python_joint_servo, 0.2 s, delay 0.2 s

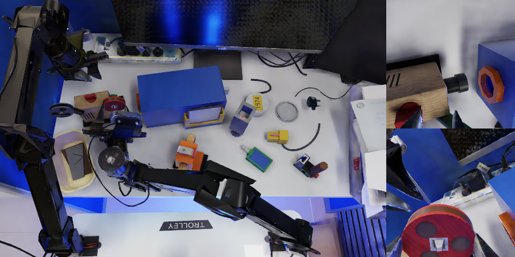R joints 70 138 93 47 62 28, 349 189 147, 99 13 -3, 10 -86 -50, 61. L joints -1 127 134 -92 15 -7, 439 251 162, 5 -27 -96, 8 -96 27, 28. Camera 7 -2 856, 37 -3 -93, -2 -100 3
right.servo_j([1.216, 2.413, 1.628, 0.820, 1.084, 0.488])
right.gripper.move(0.061)
left.servo_j([-0.021, 2.210, 2.340, -1.598, 0.268, -0.115])
left.gripper.move(0.028)

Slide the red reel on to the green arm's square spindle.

right.gripper.move(0.021)
left.servo_j([-0.061, 2.383, 2.493, -1.602, 0.010, -0.242])
left.gripper.move(0.052)
